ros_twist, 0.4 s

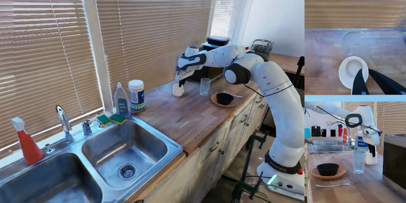R 710 -367 270, 22 -4 -97, -20 -98 -1, 22. Camera 200 789 878, 49 -70 -52, -82 -57 -1

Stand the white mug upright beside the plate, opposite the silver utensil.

twist: {linear: {x: 0.001, y: 0.000, z: 0.000}, angular: {x: 0.00, y: 0.00, z: 0.00}}
gripper: {position: 0.000}
